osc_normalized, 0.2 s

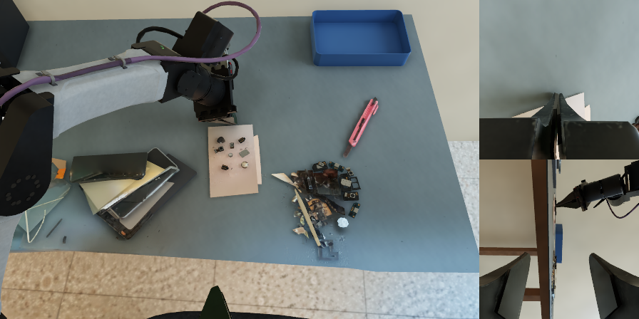R 70 72 15, 93 36 0, -1 2 100, 68. L 416 47 17, 38 -37 -85, -8 -93 36, 0. Camera -17 21 674, 46 2 -89, 0 -100 -2

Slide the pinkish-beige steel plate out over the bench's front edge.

[0.000, 0.000, 0.000, 0.000, 0.000, 0.000, -0.56, -0.048, -0.002, 0.000, 0.000, 0.001, 0.005, 1.00]
